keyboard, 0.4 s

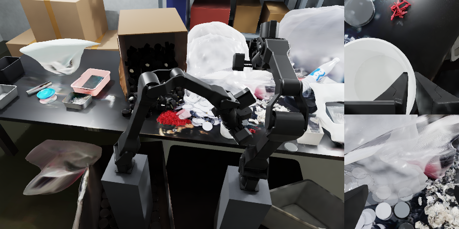R 327 443 798, 13 66 74, 99 -2 -15, 86. L 265 666 659, 42 88 23, 38 7 -92, 4. Camera 714, 0 65 76, 100 0 0

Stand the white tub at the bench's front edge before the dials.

L> d1 f4 x4
